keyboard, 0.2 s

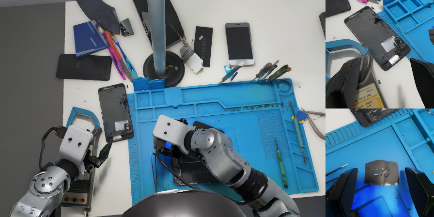R 0 687 134, -61 75 24, 37 0 93, 55. L -148 632 118, 36 64 68, 89 -1 -46, 56. Camera 711, 0 96 29, 100 0 0

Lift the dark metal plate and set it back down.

R> d1 f5 e1 L> x1
